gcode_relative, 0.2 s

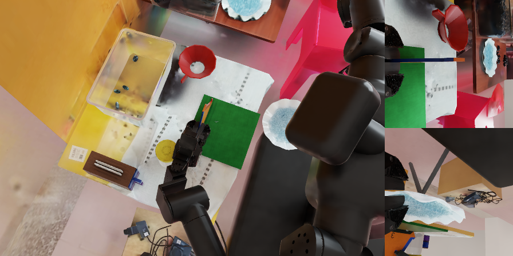R 22 -284 -9, 57 73 -38, 20 33 92, 8. L 357 -90 94, -3 -87 -50, -100 4 -1, 4. Camera 252 300 1317, 10 -29 -95, -95 -32 0

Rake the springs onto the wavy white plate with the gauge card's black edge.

T1 G91 G1 X1.8 Y21.3 Z-11.0 A0.1 B-0.1 C1.5 S0.0
T2 G91 G1 X0.0 Y0.0 Z0.0 A0.0 B0.0 C0.0 S0.0
